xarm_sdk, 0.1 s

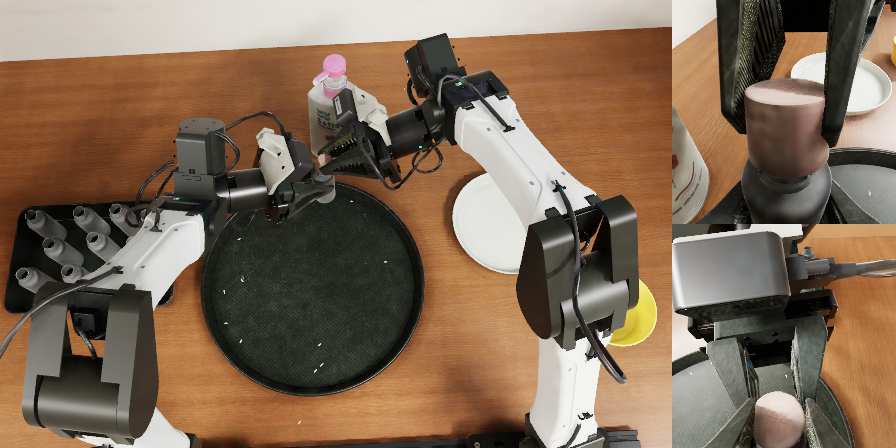R 393 24 207, -14 93 -33, 99 11 -9, 23. L 390 35 158, 24 -91 -32, -96 -26 2, 30. Camera 24 20 891, 37 0 -93, -5 -100 -2
right.set_servo_cartesian([392.9, 24.2, 207.0, -164.4, -70.0, 81.8])
right.set_gripper_position(212)
left.set_servo_cartesian([389.9, 35.3, 157.8, 176.4, -71.1, -71.4])
left.set_gripper_position(272)

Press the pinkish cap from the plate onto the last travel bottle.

right.set_servo_cartesian([394.0, 33.8, 207.4, -169.1, -65.7, 85.8])
right.set_gripper_position(0)
left.set_servo_cartesian([390.1, 34.2, 158.5, 176.5, -71.0, -71.6])
left.set_gripper_position(0)
